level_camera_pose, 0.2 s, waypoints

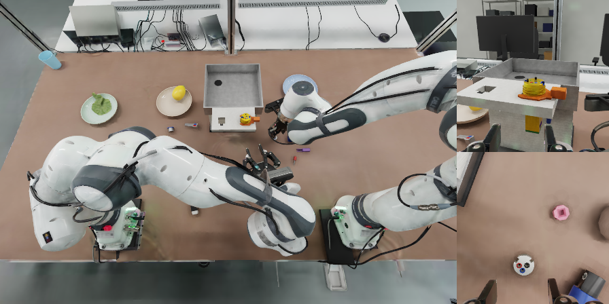R 244 874 423, 0 100 -1, 90 0 44, 50. L 91 667 259, -28 17 95, 96 0 28, 42. Camera 937, -1 94 35, 100 1 0
R561718356500600499590500544050 L523667315472517595596500528042

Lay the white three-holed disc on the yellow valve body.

R560719357500600499589500545050 L523667315473517595596500528042
